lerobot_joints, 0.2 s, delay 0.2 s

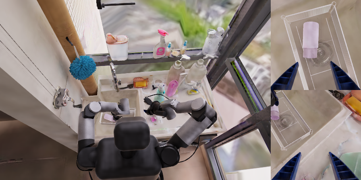R joints 58 -141 -41 -129 -28 16 -18, 401 -164 91, 47 40 -79, 72 -68 9, 58. L joints -96 28 -105 -84 -100 -75 120, 404 110 -20, 20 36 -91, 92 -39 5, 64. Camera -138 -32 1265, 52 -3 -85, -8 -100 -1
{"right_j1.pos": 58.3, "right_j2.pos": -141.4, "right_j3.pos": -40.7, "right_j4.pos": -128.6, "right_j5.pos": -27.7, "right_j6.pos": 16.1, "right_j7.pos": -18.2, "right_grip.pos": 57, "left_j1.pos": -96.3, "left_j2.pos": 27.9, "left_j3.pos": -105.2, "left_j4.pos": -84.4, "left_j5.pos": -100.4, "left_j6.pos": -74.8, "left_j7.pos": 120.0, "left_grip.pos": 62}

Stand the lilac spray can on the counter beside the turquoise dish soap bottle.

{"right_j1.pos": 52.8, "right_j2.pos": -143.1, "right_j3.pos": -23.4, "right_j4.pos": -116.9, "right_j5.pos": -15.5, "right_j6.pos": -14.3, "right_j7.pos": -33.3, "right_grip.pos": 56, "left_j1.pos": -89.9, "left_j2.pos": 19.9, "left_j3.pos": -108.8, "left_j4.pos": -70.2, "left_j5.pos": -103.3, "left_j6.pos": -78.5, "left_j7.pos": 129.2, "left_grip.pos": 62}
